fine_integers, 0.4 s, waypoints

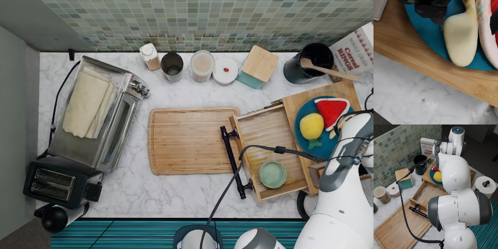R 523 -570 203, 16 -18 -97, 77 64 0, 54. Camera 496 34 1071, 4 1 -100, 0 -100 -1
52270,-56990,20312,12352,26423,-1486,5384

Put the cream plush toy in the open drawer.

53041,-58267,15511,12279,26281,-1586,5387
